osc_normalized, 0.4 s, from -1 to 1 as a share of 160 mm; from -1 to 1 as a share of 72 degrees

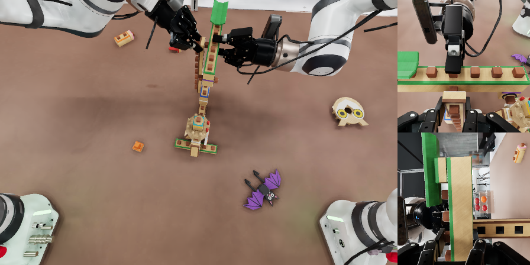R 481 -58 292, 14 99 1, -1 2 -100, 44. L 486 -8 289, -10 -70 -70, -99 15 0, 32. Camera 5 1 790, 37 -2 -93, 2 -100 3

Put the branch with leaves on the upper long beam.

[0.003, 0.002, 0.000, 0.000, 0.000, 0.000, 0.91, 0.000, 0.000, 0.000, 0.000, 0.000, 0.000, 1.00]
